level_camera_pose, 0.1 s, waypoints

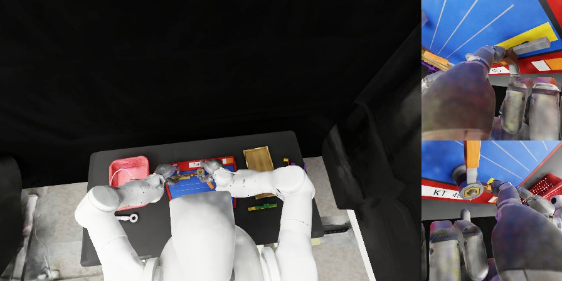R -49 1208 386, -33 94 2, -4 1 -100, 57, tips -56 -61 199, -53 -130 199, -26 -77 96, -8 -80 90, 10 -87 79. L -184 1258 384, 34 94 4, -14 1 99, 15, tips -44 83 191, -43 106 191, -25 79 99, -6 81 93, 14 87 83. Camera 1295, -1 90 43, 100 1 0
R488802346467594502496501400057t500500500i500500500m500500500r500500500l500500500 L454814346534594504486501599015t500500500i500500500m500500500r500500500l500500500

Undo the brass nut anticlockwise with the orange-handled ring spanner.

R495808340473596502495501400060 L454814346533594504486501599016
